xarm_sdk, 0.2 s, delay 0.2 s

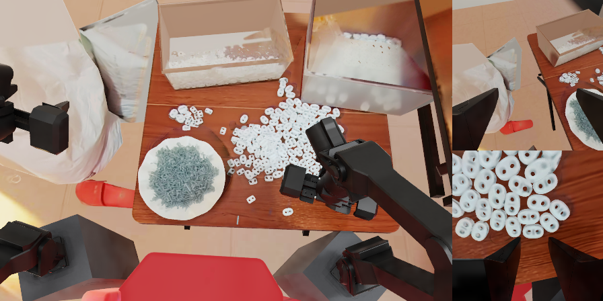R 146 -249 15, -1 -1 -100, -25 -97 1, 30. L 221 253 280, 73 -18 -65, -26 -96 -3, 86. Camera -34 -50 774, 35 1 -94, 5 -100 1
right.set_servo_cartesian([146.0, -249.2, 15.0, 179.4, 0.3, -14.6])
right.set_gripper_position(296)
left.set_servo_cartesian([220.8, 253.1, 279.9, -177.6, -49.1, -17.0])
left.set_gripper_position(850)

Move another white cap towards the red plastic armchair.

right.set_servo_cartesian([151.3, -250.4, 14.1, 179.5, 0.4, -14.5])
right.set_gripper_position(302)
left.set_servo_cartesian([220.8, 253.0, 280.0, -177.6, -49.1, -17.0])
